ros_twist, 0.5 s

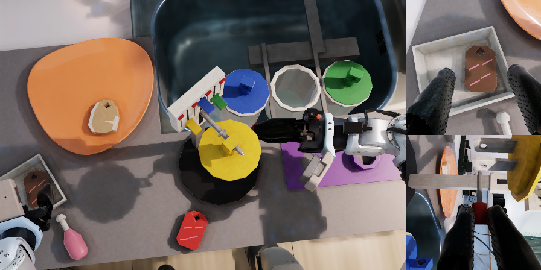R 317 -96 144, 36 93 -9, 4 8 100, 13. L 327 300 77, 70 1 -71, 1 -100 1, 51. Camera 163 45 803, 25 -7 -97, -28 -96 0

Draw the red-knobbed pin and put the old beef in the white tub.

right_twist: {linear: {x: 0.000, y: 0.000, z: 0.000}, angular: {x: 0.00, y: 0.00, z: 0.00}}
right_gripper: {position: 0.003}
left_twist: {linear: {x: 0.000, y: 0.001, z: 0.000}, angular: {x: 0.00, y: 0.00, z: 0.00}}
left_gripper: {position: 0.051}
